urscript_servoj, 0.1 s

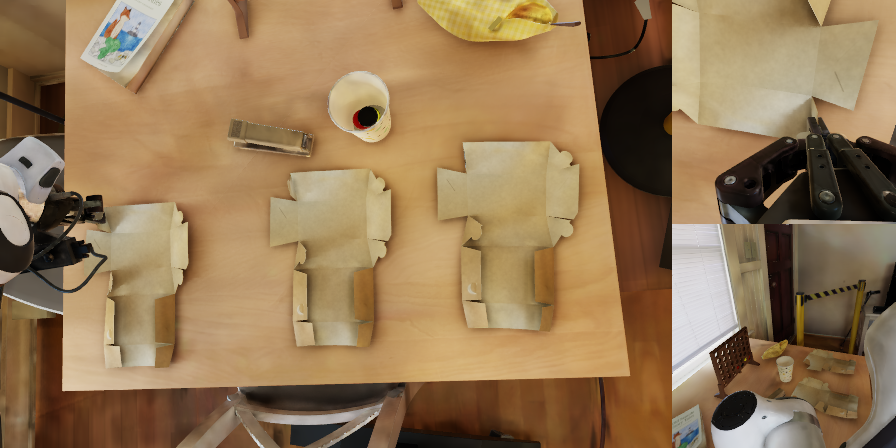R joints 43 48 -9 -88 9 135 21, 573 415 40, 0 1 -100, -18 98 1, 2. Camera 459 -200 848, 12 24 -96, 2 -97 -24
servoj([0.7477, 0.8293, -0.1488, -1.5324, 0.1525, 2.3571, 0.3745])
rq_move(248)

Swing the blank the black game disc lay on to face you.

servoj([0.7528, 0.8477, -0.1545, -1.5122, 0.1598, 2.3463, 0.3764])
rq_move(254)
